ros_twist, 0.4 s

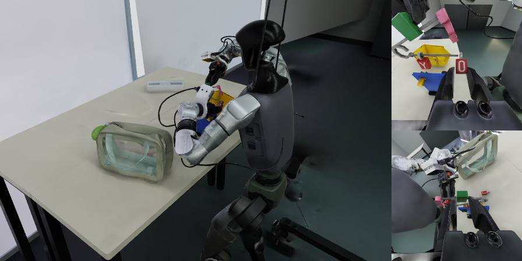R 256 -68 226, -14 88 -45, 91 -7 -42, 20. L 187 -22 167, -11 -95 -29, -99 12 0, 20. Camera -434 949 760, 51 -69 -52, -80 -60 0

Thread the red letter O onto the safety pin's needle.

right_twist: {linear: {x: 0.000, y: 0.000, z: 0.000}, angular: {x: 0.00, y: 0.00, z: 0.00}}
right_gripper: {position: 0.008}
left_twist: {linear: {x: 0.017, y: -0.002, z: 0.001}, angular: {x: 0.00, y: 0.00, z: 0.00}}
left_gripper: {position: 0.008}
